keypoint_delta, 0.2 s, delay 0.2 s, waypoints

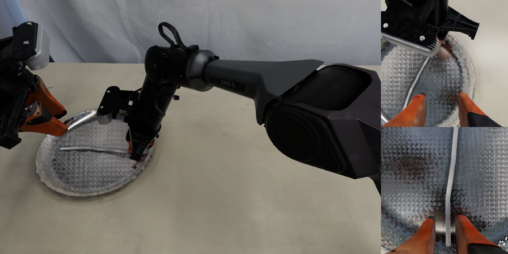R -116 436 372, -37 93 0, 6 2 100, 20. L -209 287 300, 44 86 24, 32 10 -94, 27. Camera 470, 1 71 71, 100 -1 0

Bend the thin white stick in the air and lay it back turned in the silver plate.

R522439500497498504495498496 L499499500501502494499502503
